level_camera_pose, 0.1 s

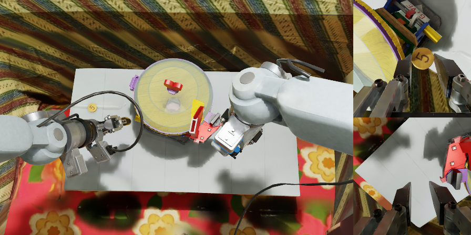R 139 1035 240, 0 100 -1, -78 0 63, 24. L -137 1122 297, 47 81 35, -83 54 -15, 27. Camera 1316, 0 96 27, 100 0 0
R535759310500600499422500563024 L466780324547581535417554485027

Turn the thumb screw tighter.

L469774321550576541414549515021
